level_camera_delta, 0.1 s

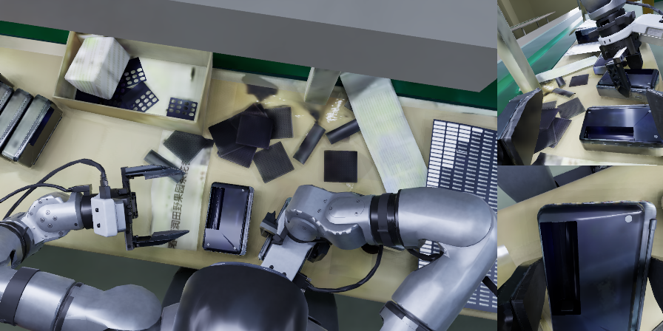R 63 905 40, -11 97 -20, -88 0 48, 70. L -99 804 94, 99 2 10, 10 25 -96, 79. Camera 935, 0 98 18, 100 0 0

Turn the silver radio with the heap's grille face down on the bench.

R505508504502501497488 L500500500500500500501
